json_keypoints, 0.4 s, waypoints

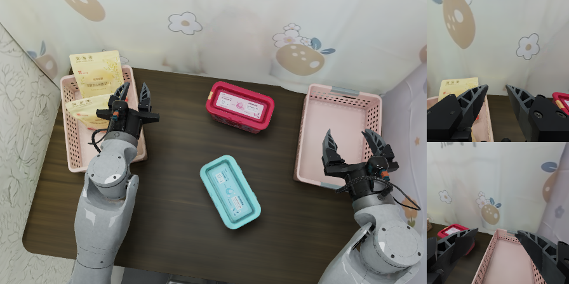R 462 -308 255, 93 25 -28, 25 -97 -2, 79. L 514 210 188, 96 10 -28, 10 -99 0, 35. Camera 202 -51 954, 26 5 -96, 19 -98 0
{"right": {"points": [350.5, -337.1, 289.5, 449.3, -259.8, 256.2, 474.1, -355.5, 254.5]}, "left": {"points": [399.7, 198.1, 221.4, 517.4, 182.7, 188.3, 511.5, 237.9, 188.5]}}

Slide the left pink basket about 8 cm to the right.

{"left": {"points": [367.7, 170.6, 171.5, 473.6, 185.5, 110.6, 452.1, 236.2, 110.4]}}
